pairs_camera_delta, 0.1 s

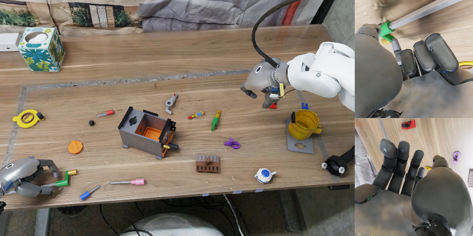R 231 -49 827, -4 64 76, -49 -68 55, 30, tips -72 143 235, -73 183 232, -92 134 186, -105 129 162, -107 127 139. L -365 191 886, 38 50 78, -18 -79 59, 26, tips -71 143 219, -69 180 219, -36 153 135, -15 154 131, 1 157 123. Camera 876, 0 -55 -84

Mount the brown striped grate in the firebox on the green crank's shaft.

R: position x=+0 y=+0 z=+0 rotation rx=+0.0 ry=-0.1 rz=+0.0 grip=+3 thumb thumb_x=+0 thumb_y=+0 thumb_z=+0 index index_x=+0 index_y=+0 index_z=+0 | L: position x=+4 y=+4 z=+7 rotation rx=+0.0 ry=+0.0 rz=-0.2 grip=+3 index index_x=+0 index_y=-1 index_z=+0
